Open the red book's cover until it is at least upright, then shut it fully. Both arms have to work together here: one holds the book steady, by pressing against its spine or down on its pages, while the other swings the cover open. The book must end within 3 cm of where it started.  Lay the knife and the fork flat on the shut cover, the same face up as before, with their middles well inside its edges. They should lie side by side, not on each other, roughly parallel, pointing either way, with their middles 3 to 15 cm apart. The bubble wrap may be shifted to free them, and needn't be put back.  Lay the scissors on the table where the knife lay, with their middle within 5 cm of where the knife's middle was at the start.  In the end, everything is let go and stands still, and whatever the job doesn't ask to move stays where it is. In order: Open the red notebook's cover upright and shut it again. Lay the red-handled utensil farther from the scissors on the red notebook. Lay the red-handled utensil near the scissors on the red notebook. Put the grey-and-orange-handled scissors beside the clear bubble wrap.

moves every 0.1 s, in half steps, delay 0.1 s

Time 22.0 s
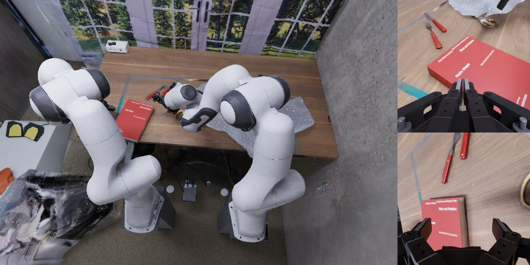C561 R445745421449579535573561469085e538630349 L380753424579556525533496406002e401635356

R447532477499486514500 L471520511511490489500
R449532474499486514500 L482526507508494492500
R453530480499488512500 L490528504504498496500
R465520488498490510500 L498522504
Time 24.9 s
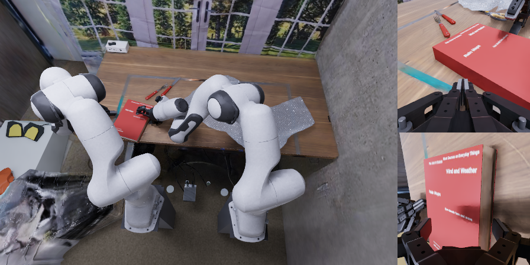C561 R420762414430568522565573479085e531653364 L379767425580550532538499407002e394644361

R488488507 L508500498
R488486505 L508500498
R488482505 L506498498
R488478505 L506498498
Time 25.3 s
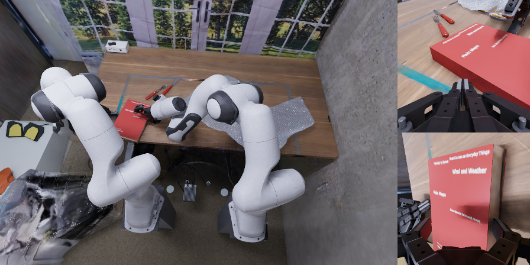C561 R418760415431569522565573479085e530653364 L380767424580550532538499407002e394644361

R488470505 L508498498
R490466502 L510500496
R490464502 L508500498
R490460502 L510500496
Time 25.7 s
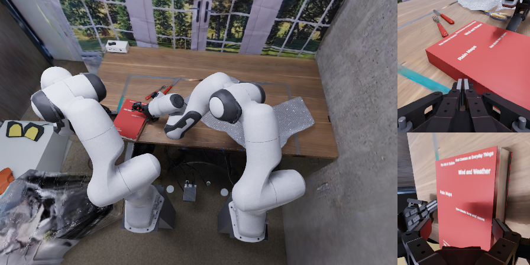C561 R416755416431569522565573479085e532651364 L380767424580550533538500408002e395644361

R482450505 L514500495
R476442505 L516500493
R468436508 L518502493
R468436510 L516502493
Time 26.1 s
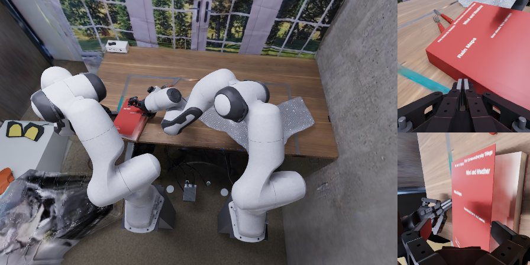C561 R412743417430568522565573479085e536648363 L381767424580550533538500408002e395643361

R480458507 L510502496
R476462509 L508502496
R464460510 L510502496
R463458512 L510502496
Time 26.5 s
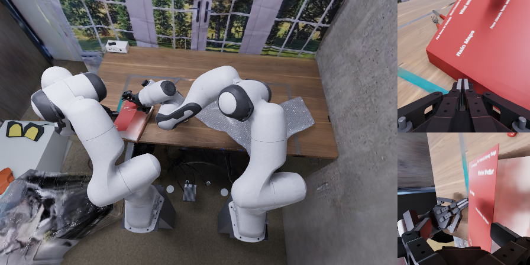C561 R407735419431568523565573479085e537647363 L382767424580550533538500408002e395643361

R459464512 L510502496
R455470514 L506502496
R457474514 L506502496
R451480514498500500493 L506502496
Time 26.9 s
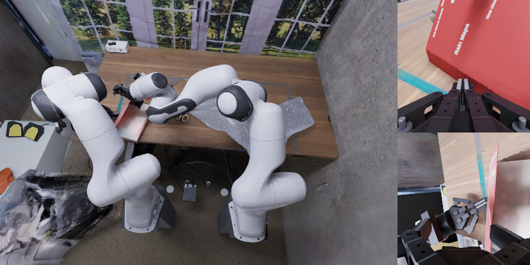C561 R399727421431568523565573479085e535648363 L383767423580550533538499407002e396643361

R449486517498500500493 L504502498
R461492514500500500495e470518499
R465500512500500500488e468518496 L502502500
R470506509500500500488
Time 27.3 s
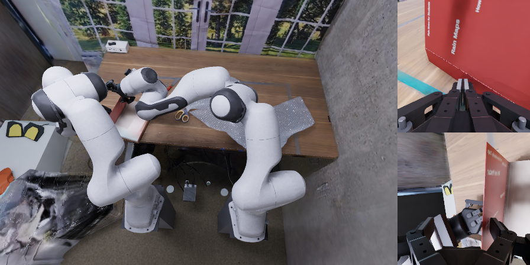C561 R390725424431569522565573478075e528654363 L384768423580550532538499407002e396643361

R469506512500500500491 L502502500
R472510509500500500489
R480512507500498500489 L502502500
R484512507500498500492
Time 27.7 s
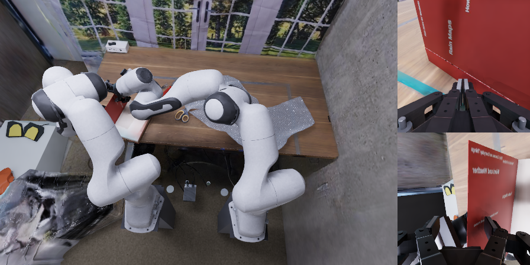C561 R385726426431569522565573478059e524657363 L384768423580550532538499407002e396643361

R484510507
R486504503 L500500500
R488504503500500500495 L502502500
R488506505500500500495
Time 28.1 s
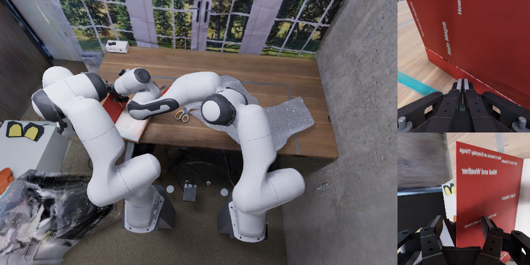C561 R382728427431569522565573479053e522661364 L384768423580550532538499407002e396643361

R488508505
R488506503
R494502500
hold
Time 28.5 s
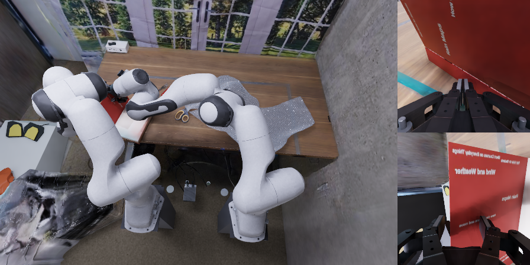C561 R380730427431569522565573479050e520663364 L384768423580550532538499407002e396643361

hold
hold
R516498495
R530496491
R555496483
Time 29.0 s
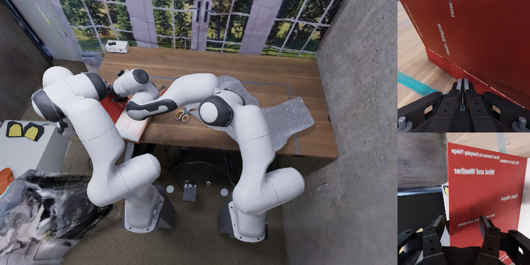C561 R382730427431569522565573479050e521661364 L384768423580550532538499407002e396643361

R569500477
R547502482
R543508482
R547510480
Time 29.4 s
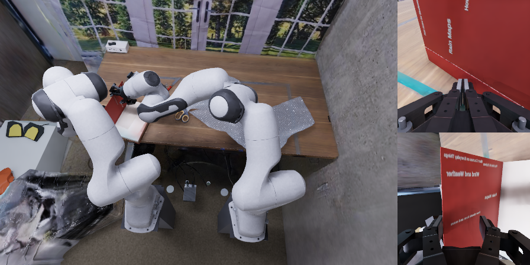C561 R393730424431569522565573479050e530652364 L384768423580550532538499407002e396643361

R555512477
R559518481
R551526479
R547528480
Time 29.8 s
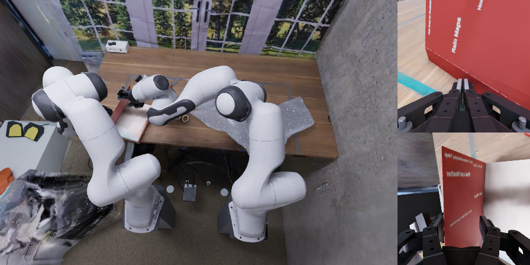C561 R403733420431569522566572479050e535648363 L384768423580550532538499407002e396643361

R549534482
R547538484
R541538482
R535542486
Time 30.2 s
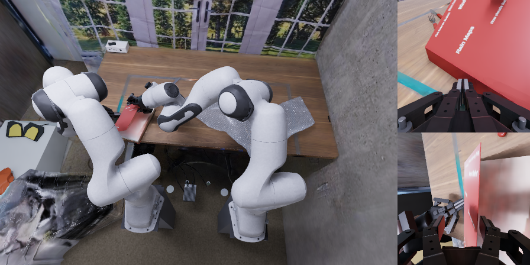C561 R414742416431569522565573479050e537646363 L384768423580550532538499407002e396643361

R531548488
R523542489
R519538489 L494494500
R522536493 L486488503
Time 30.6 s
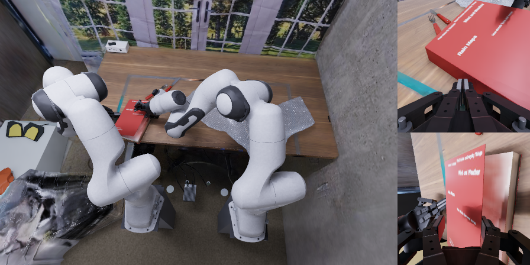C561 R420751415431569522566572478050e536647363 L384768423580550532538499407002e396642361

R516526493 L488490503
R521516489 L492476500
R526506491 L498468498
R527508489 L496466498
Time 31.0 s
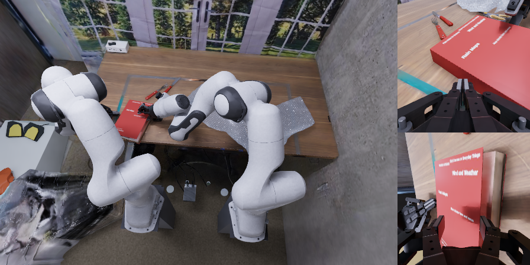C561 R424755414431569522565573479050e536648363 L382765424580550533538500407002e396642360

R525482489 L498458494500500500515
R524454491 L502450494500502500515
R520460493 L500460496500502500513
R512488493 L498484496
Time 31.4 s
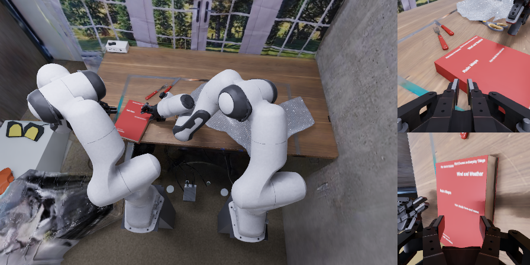C561 R429750412431568522565573479050e539644362 L382756424580550533538501407015e398637357

R496508492 L502510496
R494504496 L502506498
L498496502
hold
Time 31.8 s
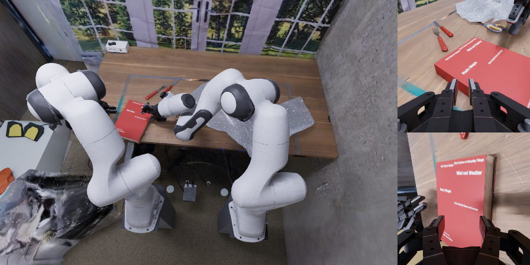C561 R429750412431569522565573479050e540643361 L382755424580550532537500407017e398636356

L500502496
L500502496
hold
hold
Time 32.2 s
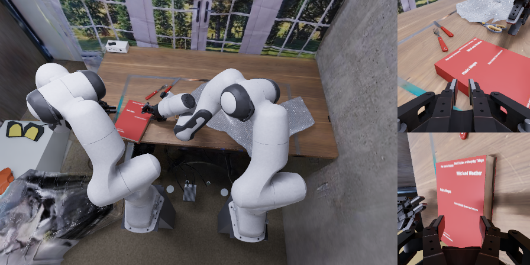C561 R429750412431569522565573479050e540642361 L382755424580550532537500407017e399636356

hold
R508498504502502498500 L506500506498498502500
R518498509502504496500 L512500509496496504500
R537494518502508490500 L529500519492494508500
R549494524499510486500 L537500526492492510500
R559492529499512482505 L544500530491492512500
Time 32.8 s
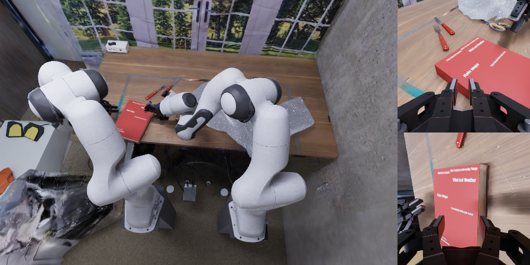C561 R434750414435572525568570477050e541639359 L385756426578554532540498408017e401634356

R561492529501512482505 L542500530491490512500
R561492527501512482506 L542500530491490512505
R559492525499512484500 L544500530491490512505
R559490521499514484500 L543502528489490513505
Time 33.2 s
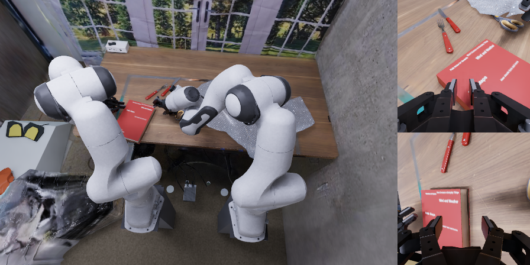C561 R448748421448580531574560470058e544631352 L395756433569564532546495411022e410629355

R563488521499514484500 L541500528489490513500
R561484517499514486500 L541500528491492512500
R561486519499514486500 L542500530491492512500
R565486521499512486506 L542500530491490512500
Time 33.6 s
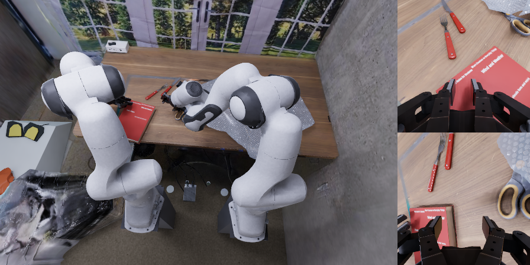C561 R460745425459584535577553463058e546626347 L403756438562572531551493414024e417626354

R563486517499514486506 L541500528491490512500
R563482513497514488506 L541500528491490512505
R563482509497514488500 L539502528489490515505
R565482509497514488500 L541500528489492515505
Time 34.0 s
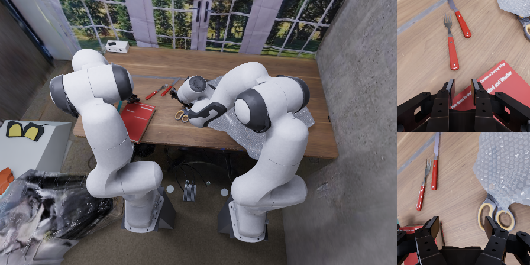C561 R473742429471588538577545455065e549622341 L411756445553580529557493418027e423624354

R563480511497514488500 L541498528489492513500
R560480507497514488500 L539500528489492513500
R562480507497514488500 L537502528489492513500
R564478503498514490505 L540502530489490513500
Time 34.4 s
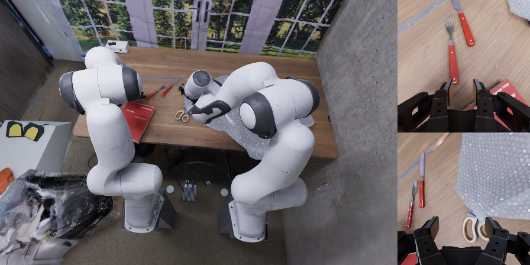C561 R486738431482590539575538447065e551618334 L420756450543586525562492422030e429624355

R564478501496516492505 L540502530489490513500
R564478497496516492506 L537502528489492515500
R562478497496514490500 L537502528489492515500
R560478495498514492500 L538502530491490514506
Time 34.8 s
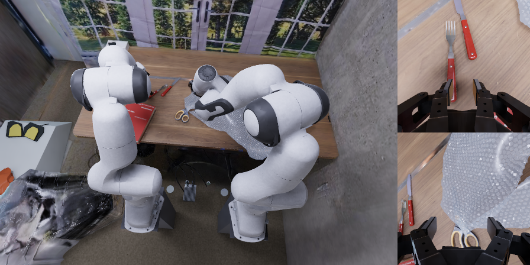C561 R500734432492592538571532437072e552614327 L429756456533592521567492427030e436626357

R562476495498516492500 L538500530491490512506
R564476491496516492500 L537502528489492513505
R562476489494516492500 L535502528489492515500
R559474487494516494505 L538500530489492515500
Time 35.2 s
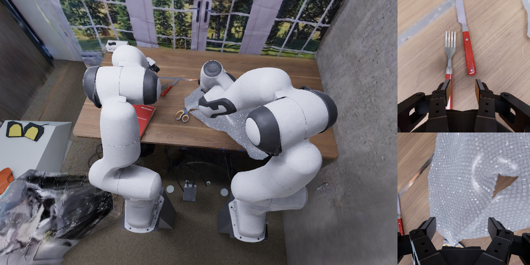C561 R513729431502593536565527428073e552611319 L437757462523596516572494431036e442629360

R561476485496516494505 L542500530489490513500
R561476483496516496506 L538502530489490513500
R559476483496516496500 L534506530489492515500
R559476481494516496500 L535514526489492515505
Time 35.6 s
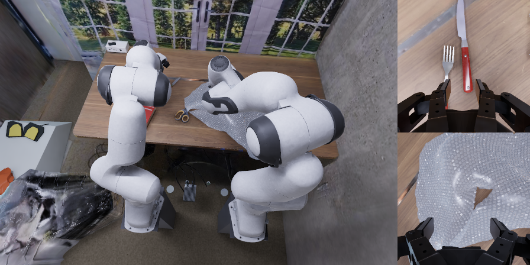C561 R527723428510594532555522419080e552609310 L446757469512599509577496437037e451634364

R559474479494516496500 L535520524489490513505
R555476475494516498500 L527526523491492512500
R547478476494514498500 L519524519490494510500
R533486480496510500500 L515516515492494508500
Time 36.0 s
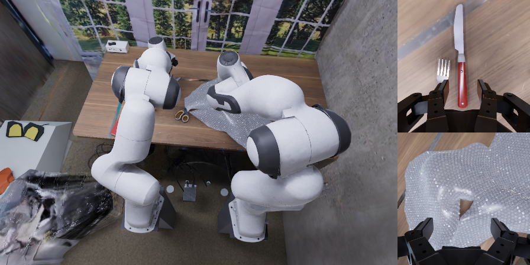C561 R538719424515595527546518413080e552608304 L452761473504600503581499441042e456640367

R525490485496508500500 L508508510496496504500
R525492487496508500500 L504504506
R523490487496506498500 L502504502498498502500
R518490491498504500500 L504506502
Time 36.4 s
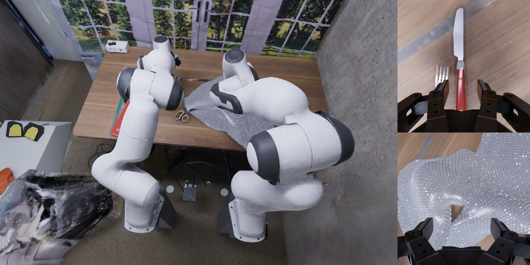C561 R543716421517596524541516410080e551608300 L454763474501600501582500442042e458644369

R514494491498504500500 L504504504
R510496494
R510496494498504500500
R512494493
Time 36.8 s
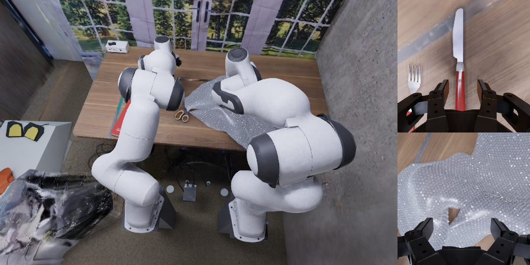C561 R546715419517596523538515409080e551608298 L454764475500600500582500443042e459645370

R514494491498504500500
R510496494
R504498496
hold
